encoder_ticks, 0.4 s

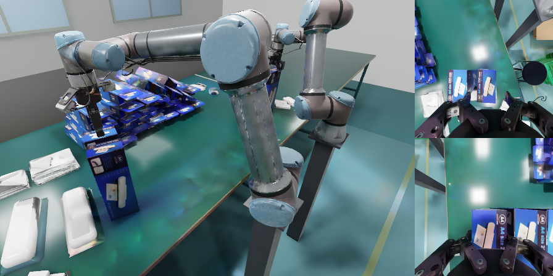R joints 44 -68 93 -117 -87 48, 540 -648 335, 6 0 -100, 100 -5 6, 77. L joints 108 -70 80 -99 -90 -52, 555 626 436, -1 0 -100, -95 33 0, 87. Camera -199 900 874, 55 -63 -56, -75 -66 0
2552,1271,3110,714,1055,2594,77,3279,1246,2956,926,1020,1455,87

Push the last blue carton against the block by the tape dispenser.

2552,1255,3084,756,1054,2594,78,3279,1246,2956,926,1020,1455,87
